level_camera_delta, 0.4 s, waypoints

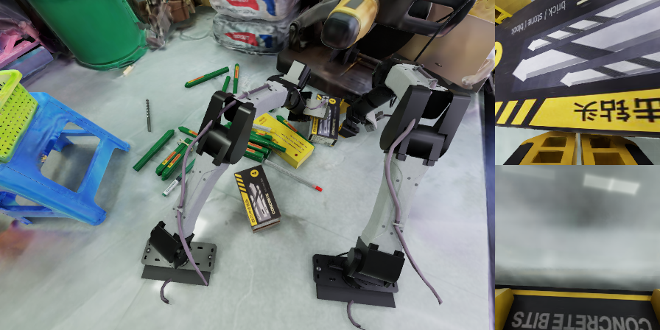R 313 597 499, -42 90 13, -26 2 -97, 94. L 207 584 527, 63 74 22, -29 49 -82, 0. Camera 618, -4 88 48, 100 5 0

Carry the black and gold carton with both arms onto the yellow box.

R479432506504497505500 L519418485503507493500
